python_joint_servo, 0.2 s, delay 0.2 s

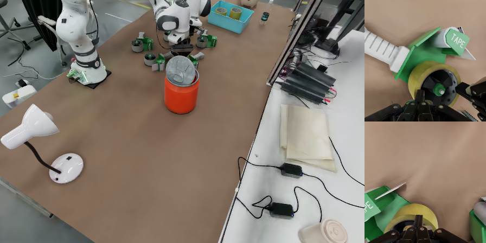R joints 31 17 8 -132 0 153 95, 414 -180 67, 3 5 -100, -83 -55 -5, 0. L joints -34 42 -24 -103 13 162 -70, 399 -99 68, 8 -39 -92, 16 -90 40, 0. Camera 850 -1141 863, -22 54 -81, 89 45 6
right.servo_j([0.537, 0.303, 0.141, -2.312, 0.003, 2.670, 1.654])
right.gripper.move(0.000)
left.servo_j([-0.587, 0.733, -0.413, -1.801, 0.234, 2.830, -1.222])
left.gripper.move(0.000)

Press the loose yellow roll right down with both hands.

right.servo_j([0.557, 0.187, 0.145, -2.382, 0.012, 2.611, 1.700])
right.gripper.move(0.040)
left.servo_j([-0.565, 0.687, -0.455, -1.839, 0.218, 2.823, -1.212])
